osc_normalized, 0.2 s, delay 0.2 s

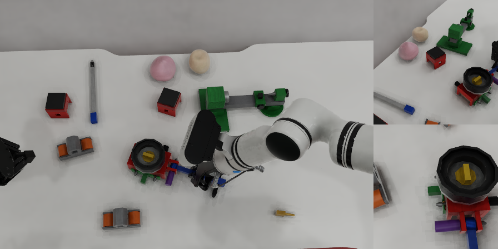R 361 6 29, 15 40 -91, 94 -33 1, 10. L 348 299 190, 32 -59 -74, -87 -48 0, 0. Camera 95 37 796, 45 -2 -90, -5 -100 0

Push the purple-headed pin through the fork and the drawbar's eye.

[0.030, 0.016, -0.004, 0.016, -0.014, 0.061, 1.00, 0.000, 0.000, 0.000, 0.000, 0.000, 0.000, 1.00]
